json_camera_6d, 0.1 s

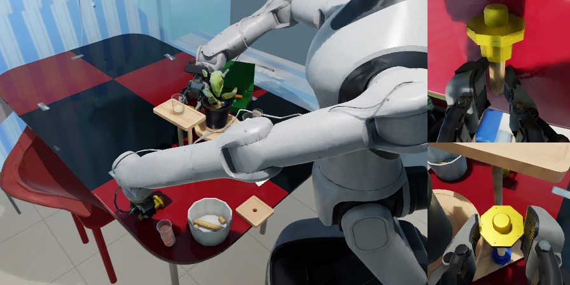R -84 -107 1163, -31 83 -46, -94 -21 25, 45. L -207 211 1060, -7 54 84, 73 60 -33, 14. Camera 851, 0 -78 -63
{"right": {"position": [-0.084, -0.107, 1.163], "rotation": [-0.116, -0.514, -0.850, -0.945, -0.207, 0.254], "gripper": 0.045}, "left": {"position": [-0.207, 0.211, 1.060], "rotation": [0.682, -0.589, 0.432, 0.728, 0.601, -0.330], "gripper": 0.014}}

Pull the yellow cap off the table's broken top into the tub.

{"right": {"position": [-0.084, -0.106, 1.165], "rotation": [-0.117, -0.511, -0.851, -0.945, -0.206, 0.254], "gripper": 0.000}, "left": {"position": [-0.206, 0.212, 1.061], "rotation": [0.681, -0.590, 0.433, 0.730, 0.597, -0.333], "gripper": 0.000}}
